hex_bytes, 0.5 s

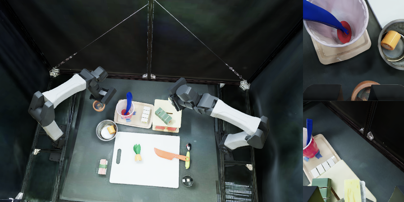R 151 1124 449, -47 73 50, 73 0 68, 33. L -252 1229 499, 34 92 -22, -50 -2 -86, 8. Camera 1324, 2 93 38, 100 -2 0

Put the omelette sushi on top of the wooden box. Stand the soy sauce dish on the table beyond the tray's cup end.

6DF81598581A8127F3C1370C8149B77C9810827FFF
